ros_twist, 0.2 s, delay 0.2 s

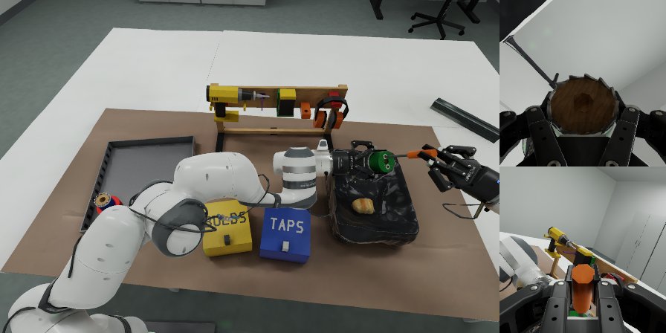R 466 -393 357, 57 82 7, 76 -56 31, 21. L 538 -362 216, 3 -99 12, 81 9 58, 66. Camera 17 7 866, 58 7 -81, 10 -100 -1

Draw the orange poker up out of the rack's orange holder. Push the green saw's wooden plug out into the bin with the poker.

right_twist: {linear: {x: -0.010, y: -0.005, z: 0.009}, angular: {x: 0.02, y: -0.03, z: 0.01}}
right_gripper: {position: 0.000}
left_twist: {linear: {x: -0.001, y: 0.000, z: -0.003}, angular: {x: 0.00, y: 0.00, z: 0.00}}
left_gripper: {position: 0.025}
